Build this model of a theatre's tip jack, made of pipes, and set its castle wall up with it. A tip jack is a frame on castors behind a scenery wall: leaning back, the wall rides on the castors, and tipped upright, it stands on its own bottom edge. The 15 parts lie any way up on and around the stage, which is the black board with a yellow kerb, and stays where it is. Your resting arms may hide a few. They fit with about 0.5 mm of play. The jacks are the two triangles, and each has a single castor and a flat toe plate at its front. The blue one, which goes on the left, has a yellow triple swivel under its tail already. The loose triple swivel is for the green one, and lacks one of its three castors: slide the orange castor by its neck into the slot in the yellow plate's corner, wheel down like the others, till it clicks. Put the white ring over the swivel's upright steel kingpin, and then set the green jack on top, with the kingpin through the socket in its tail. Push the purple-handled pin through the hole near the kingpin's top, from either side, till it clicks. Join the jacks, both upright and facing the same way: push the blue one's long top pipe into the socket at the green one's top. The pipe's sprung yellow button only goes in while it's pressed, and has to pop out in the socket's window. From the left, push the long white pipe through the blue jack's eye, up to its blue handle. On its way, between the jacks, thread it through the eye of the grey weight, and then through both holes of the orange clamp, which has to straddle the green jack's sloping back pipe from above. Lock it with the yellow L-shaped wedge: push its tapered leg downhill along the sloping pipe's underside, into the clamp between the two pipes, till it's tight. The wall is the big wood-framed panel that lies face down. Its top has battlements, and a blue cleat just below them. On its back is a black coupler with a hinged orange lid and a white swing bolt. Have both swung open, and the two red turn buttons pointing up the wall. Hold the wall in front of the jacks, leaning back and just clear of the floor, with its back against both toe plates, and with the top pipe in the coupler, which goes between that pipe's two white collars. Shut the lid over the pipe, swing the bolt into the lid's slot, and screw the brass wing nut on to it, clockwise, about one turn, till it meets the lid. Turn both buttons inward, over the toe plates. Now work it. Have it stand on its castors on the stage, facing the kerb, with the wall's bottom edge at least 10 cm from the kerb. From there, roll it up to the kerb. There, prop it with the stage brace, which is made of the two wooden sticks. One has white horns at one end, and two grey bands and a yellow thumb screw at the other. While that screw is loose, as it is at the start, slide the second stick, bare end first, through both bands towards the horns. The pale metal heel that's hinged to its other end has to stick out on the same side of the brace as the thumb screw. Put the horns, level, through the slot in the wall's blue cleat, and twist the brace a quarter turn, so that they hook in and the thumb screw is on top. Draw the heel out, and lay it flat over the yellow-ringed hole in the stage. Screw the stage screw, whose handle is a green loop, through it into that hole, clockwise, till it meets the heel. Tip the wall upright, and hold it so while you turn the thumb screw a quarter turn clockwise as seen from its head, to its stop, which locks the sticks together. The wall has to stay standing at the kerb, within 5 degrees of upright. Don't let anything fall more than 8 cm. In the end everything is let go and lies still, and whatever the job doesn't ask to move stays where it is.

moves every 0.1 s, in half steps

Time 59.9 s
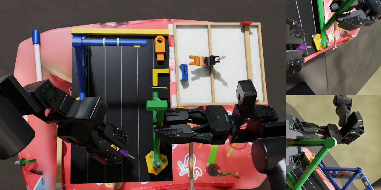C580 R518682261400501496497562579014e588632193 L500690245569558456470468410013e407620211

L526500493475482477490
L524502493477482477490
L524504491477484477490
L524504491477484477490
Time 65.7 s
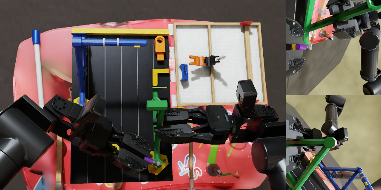C580 R518682261400501496498562579014e588632193 L515694240588526459475451416013e421630206

L508500498
L506500498
L504500498
L504500498
L504500498
L504500498
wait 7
L500500500498502500514
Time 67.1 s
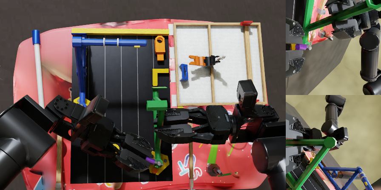C580 R518682261400501496498562579014e588632193 L516694240587526459475451416013e422630206

L500500500498502500511
L500500500500500500508
L492502508
L492502508
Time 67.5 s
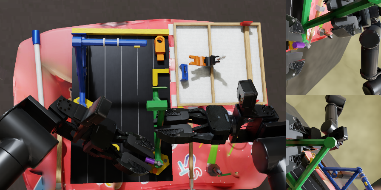C580 R518682261400501496498562579014e588632193 L517694238587525458473451417022e422630206

L490502508
L490502508
L469492528504498504500
L448482545508496506500
L439478553508494508500
L449466571515494511505
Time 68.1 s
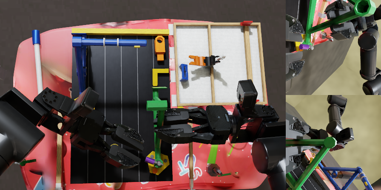C580 R518682261400501496498562579014e588632193 L509691245587530460477453415022e416627208

L460452590521492515505
L467440604525490517506
L471442600525492517500
L473442599525492517505
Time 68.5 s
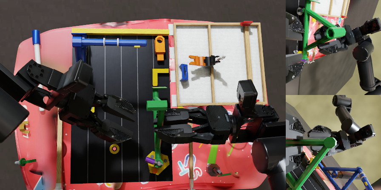C580 R518682261400501496498562579014e588632193 L505680262584545470486465407028e410621213

L473442601525492517500
L471442604525492517500
L473440603523490517500
L473438601523490517505
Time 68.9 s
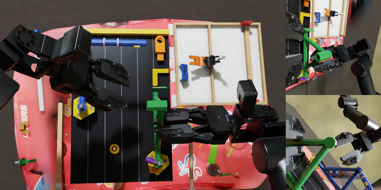C580 R518682261400501496498562579014e588632193 L501669281579559482494479403031e409614221

L473438601525492517500
L473438603525492515500e510470538
L477438601525492515500e514470537
L486466573517492511500
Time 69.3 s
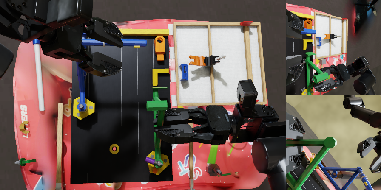C580 R518682261400501496498562579014e588632193 L497659299573569496499494400035e410609228

L494490544510496505500
L497508526504498504500
L497504524504496504500
L495500524504496502500
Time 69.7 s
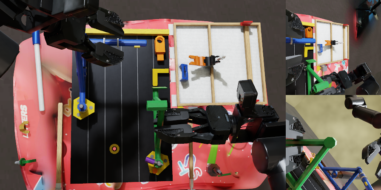C580 R518682261400501496498562579014e588632193 L498660303571571499501498400035e413608230

L495502522504498502500
L495502522504498504500
L497500520504496502500
L495498516
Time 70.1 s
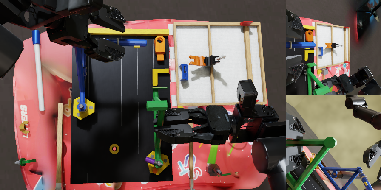C580 R518682261400501496498562579014e588632193 L498661306570572501501499400035e414607231

L491498510
L492496508
L492496508
L492496508
L492496508
L492496508
L492498506
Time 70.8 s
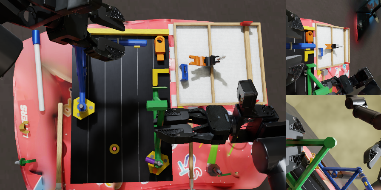C580 R518682261400501496498562579014e588632193 L498660306570571501502500400035e414607231

L492500504
L496500504
L496498504
L498498502
hold
hold
L498500502
L498500502
L498500502
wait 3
L508512502
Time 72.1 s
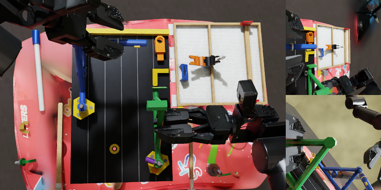C580 R518682261400501496498562579014e588632193 L497661307570572502503500400035e414607231

L516524501
L518522497
L516520495
L516518499500500498500
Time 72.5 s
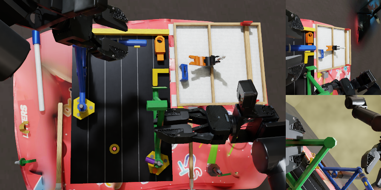C580 R518682261400501496498562579014e588632193 L500664308570571502503500400035e417609231

L516520495
L512518495
L512514497
L514512497
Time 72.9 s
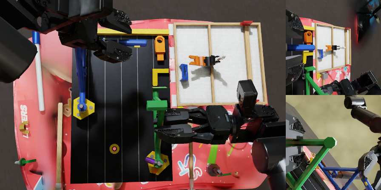C580 R518682261400501496498562579014e588632193 L502667307570571502503500400035e419610231

L514512497
L514512497
L508508498500502500464
L504504498500502498464
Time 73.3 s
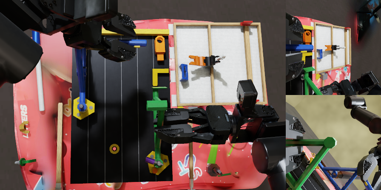C580 R518682261400501496498562579014e588632193 L504669307571571502503501400020e420610231

L502502498500500500474
L502502498498500500486
L502502496498500500486
L502502498500500500486
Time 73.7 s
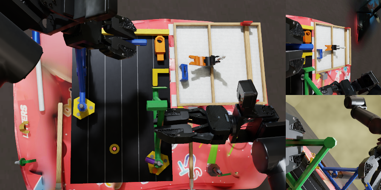C580 R518682261400501496498562579014e588632193 L504669307571571502503500400014e420610231

hold
hold
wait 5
L499500470
L495498440
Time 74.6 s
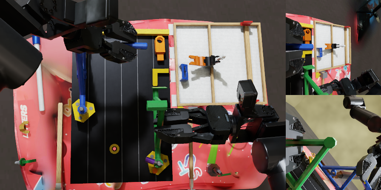C580 R518682261400501496498562579014e588632193 L504669303570571502503501400014e418611229

L494500428
L495498430
L497498430500498500490
L497498430
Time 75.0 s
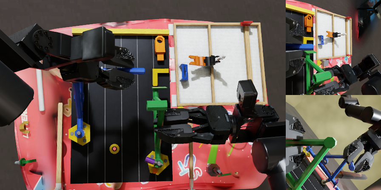C580 R518682261400501496498562579014e588632193 L503669289570571503503501400014e409615220

L501498436
L501498446
L500498458
L499498478
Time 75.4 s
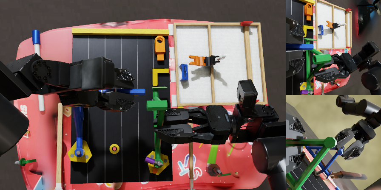C580 R518682261400501496498562579014e588632193 L503669279570571503503500400014e404616214

L499498482
L499498480
L499498480500498500490
L499498486
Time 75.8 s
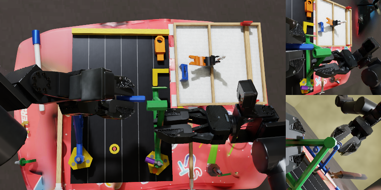C580 R518682261400501496498562579014e588632193 L504669275570571503504501400014e403616212

L499498486
L499498488
L499500488
L499500488
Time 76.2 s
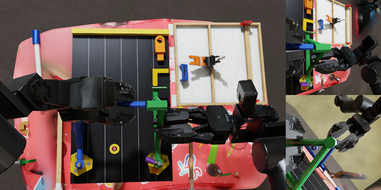C580 R518682261400501496498562579014e588632193 L504669271570571503504501400014e402617210

L498500494
hold
L496498502
L496498502
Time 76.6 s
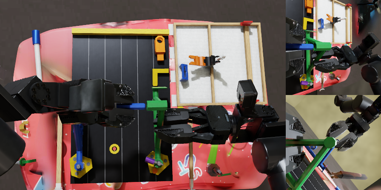C580 R518682261400501496498562579014e588632193 L504669271570571503504501400014e401617210

hold
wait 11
L504500500
L506500502
L510500500
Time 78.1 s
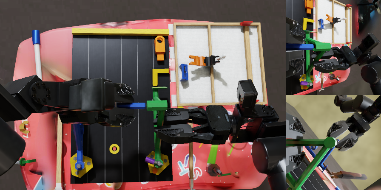C580 R518682261400501496498562579014e588632193 L504669271570571504504501400014e401617210

L510500500
L510500500
L510500501
L510500501502500498490
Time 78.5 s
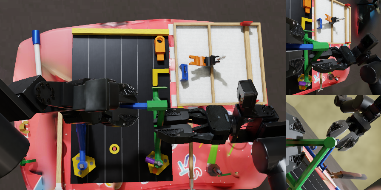C580 R518682261400501496498562579014e588632193 L505669271570571504504501400014e402617210

L508502502
L506502500
L506500500
L504502500
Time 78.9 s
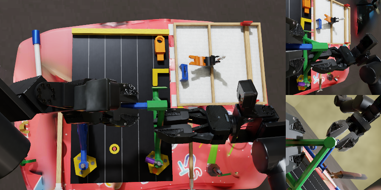C580 R518682261400501496498562579014e588632193 L506669271571571504505501400014e403618210

L504502500
hold
hold
hold
hold
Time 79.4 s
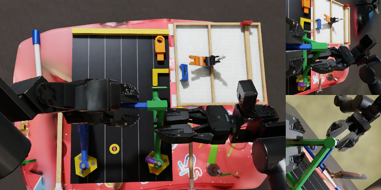C580 R518682261400501496498562579014e588632193 L506669271571570504504501400014e403618210

hold
hold
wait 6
L502500500
L504500500
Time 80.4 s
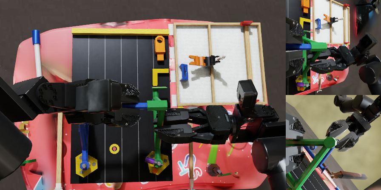C580 R518682261400501496498562579014e588632193 L507669271571570504504501400014e403618210

L506500500
L506500500
L506500500
L506500500
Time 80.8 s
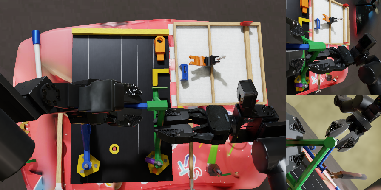C580 R518682261400501496498562579014e588632193 L508669271571570504504502400014e404618211

L508500500
L508500500
L506500500
L506500500
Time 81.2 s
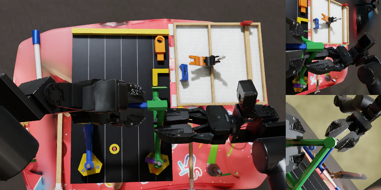C580 R518682261400501496498562579014e588632193 L509669271571570504504502400014e405619211

hold
hold
hold
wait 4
L500500500498500500514
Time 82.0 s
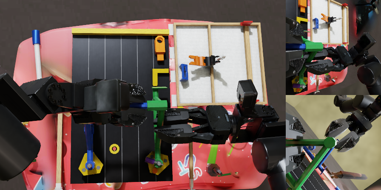C580 R518682261400501496498562579014e588632193 L510669271571570504504502400014e405619212

L500500500498500500514
L500500500500500500512
L500498500500500498506
hold
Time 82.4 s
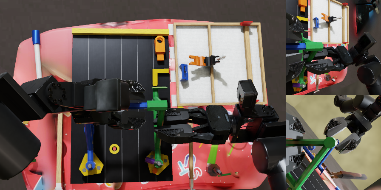C580 R518682261400501496498562579014e588632193 L510669271571570504504500400026e405619212

hold
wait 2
L482498501
L466498500502500502500
L460498500
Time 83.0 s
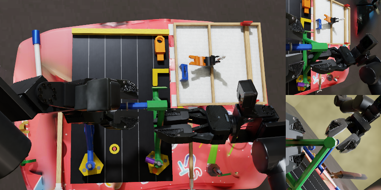C580 R518682261400501496498562579014e588632193 L505669271571571504505501400027e402617210

L466498498
L476498499
L490498499502500500472
L500498498502502498472
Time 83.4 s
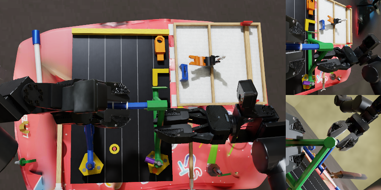C580 R518682261400501496498562579014e588632193 L501669271571570504504502400019e399616208

L500500500500502500481
L500500500500500500481
L500498500500500500481
L504500500
L508500500
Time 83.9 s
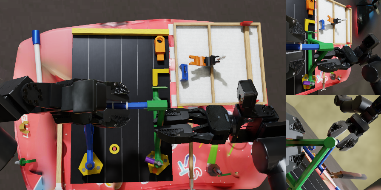C580 R518682261400501496498562579014e588632193 L501669271571570504504502400019e399616208

L512500499
L514500499
L514500499
L514500499
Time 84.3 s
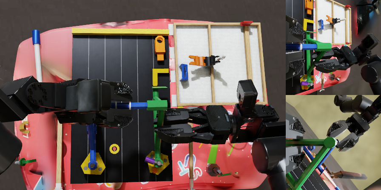C580 R518682261400501496498562579014e588632193 L503669271571570504504502400019e400617209

L512500499
L512500499
L512500499
L514500499
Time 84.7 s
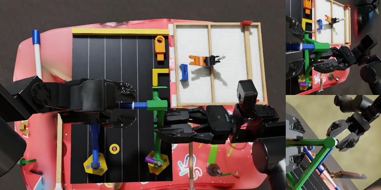C580 R518682261400501496498562579014e588632193 L505669271571570504504502400019e402617210

L514500499
L514500499
L510500500
L504500500
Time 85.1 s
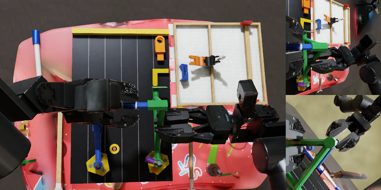C580 R518682261400501496498562579014e588632193 L506669271571570504504502400019e403618210

L504500498
L504500498
L504500500
L504500500
L504500498
L504500498
L504500500
L504500500
L504500498
L504500498
L504500500
L500500500
L496498500
L494498500
L490498500
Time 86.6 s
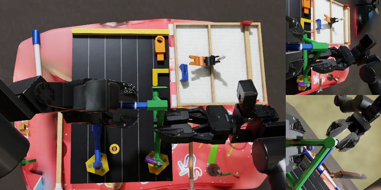C580 R518682261400501496498562579014e588632193 L506669271571570504504502400019e402617210

L488500501
L488500501
L490500502
L492500502
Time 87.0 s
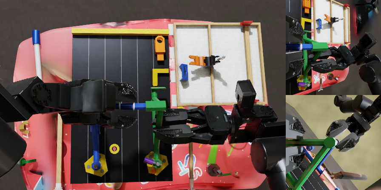C580 R518682261400501496497562579014e587632193 L505669271571570504504502400019e401617210

L492498502
L492500502
R504502502 L492500504
R504502502 L494500504
R504500502 L494498504
R504500502 L494498504
R504502502 L494500504
R504502502 L494500504
R504500502 L494498504
R504500502 L494498504
R504502502 L494500504
R504502502 L494500504500500502516
R504500502 L494498504500500502515
R504500502 L494498504502500502513
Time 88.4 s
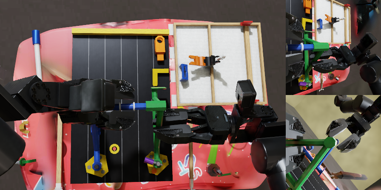C580 R518682261400501496497562579014e587632193 L504669271571571504504501400029e401617210

L498500502502500500506
hold
hold
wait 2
L478478501502504504500
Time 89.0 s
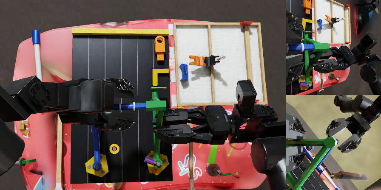C580 R518682261400501496497562579014e587632193 L503668271571571503503502400033e400616210

L456458502504510508500
L454454508508510506500
L457456512513516511500
L453454512513524517500
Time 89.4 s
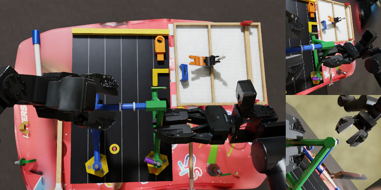C580 R518682261400501496497562579014e587632193 L494660272565576500492507401033e394609211

L469464516511516511500
R496502498 L463474520513516511500
R490502497 L449474517513526515500
R490502497 L459478522511516511500
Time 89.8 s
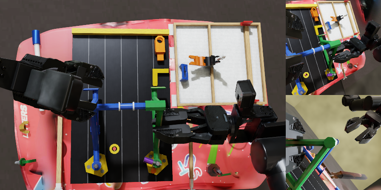C580 R517682261400501496498562579014e587632192 L485654275558581498477514404033e391602215

R488504495 L459486524511516511500
R486504493500502500490 L445492521513524517500
R488504493e506498494 L455492522511514513500
R488504493e506498498 L457496520511516511500
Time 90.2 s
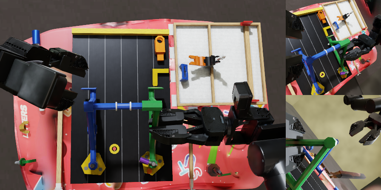C580 R515682261400500498499561579014e587633191 L476652279550587497463519409033e389597216

R486506493 L443500523513526515500
R488506493 L453498522509516514500
R494506494 L455500520511516511500
R496506494 L443502523513524515500
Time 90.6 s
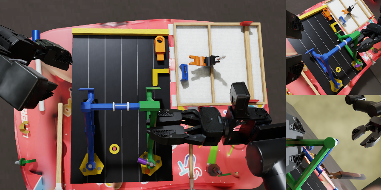C580 R514682260400500498498561579014e587632192 L465652283541591498447522418033e387594217

R496506494 L453502520509514514500
R496506494 L459510520511516511500
R496506494 L447522521513524515500
R498506494 L457516518509514514500
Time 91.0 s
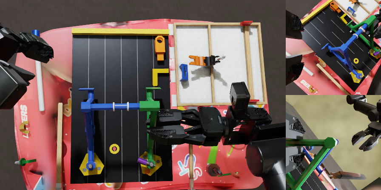C580 R514682260400500498498561579014e587632192 L455655288531595501435522428033e387592217

R498506494 L465526516509516514500
R496506494 L461544516513526515500
R496506494 L473534511509516512500
R498506494 L482538507509516512500
